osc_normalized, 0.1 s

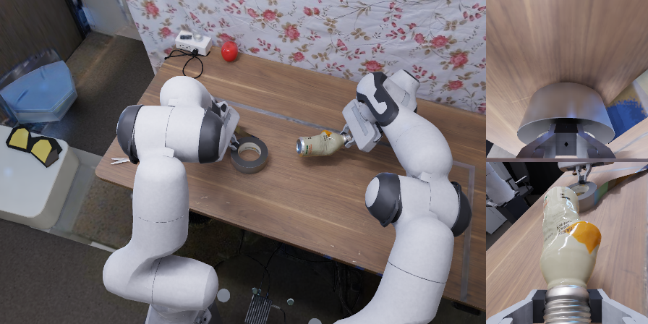R 667 -77 107, -44 43 -79, 87 43 -25, 35. L 546 281 62, 0 -64 -76, 100 1 0, 0. Camera -143 2 1225, 47 17 -86, 33 -94 0

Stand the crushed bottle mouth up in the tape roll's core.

[-0.018, 0.047, 0.023, -0.039, 0.057, -0.085, 1.00, 0.000, 0.000, 0.000, 0.000, 0.000, 0.000, 1.00]
